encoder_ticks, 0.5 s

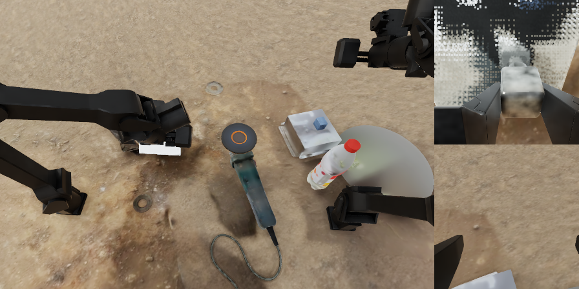R joints -1 69 73 -45 -1 0, 345 -385 288, 76 1 -65, 0 -100 -1, 86. L joints -66 89 61 -51 -25 -64, 186 135 105, 46 1 -89, -1 -100 -1, 25. Camera -167 -40 659, 52 2 -85, 5 -100 0
2041,2828,2882,1536,2040,2046,86,1292,3063,2740,1472,1762,1324,25

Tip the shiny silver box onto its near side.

2041,2828,2881,1536,2040,2046,86,1243,3057,2711,1464,1763,1268,23
